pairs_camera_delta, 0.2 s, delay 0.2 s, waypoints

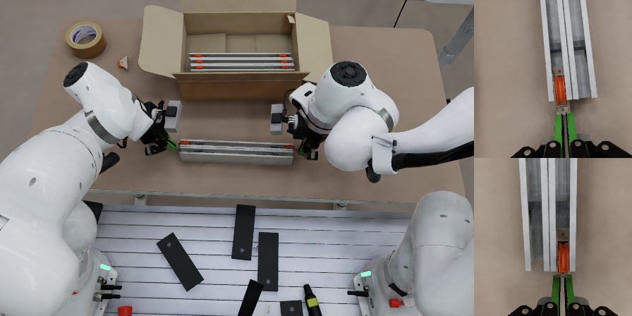R 179 -21 1109, -12 42 90, 5 -90 43, 7. L -180 -34 1116, 44 41 80, -5 90 -43, 6. Camera 1026, 0 -43 -90

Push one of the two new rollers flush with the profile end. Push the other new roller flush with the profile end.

R: position x=-14 y=-1 z=+1 rotation rx=+0.0 ry=-0.4 rz=+0.1 grip=-1 | L: position x=+14 y=+0 z=+1 rotation rx=-0.2 ry=-0.5 rz=+0.4 grip=+1
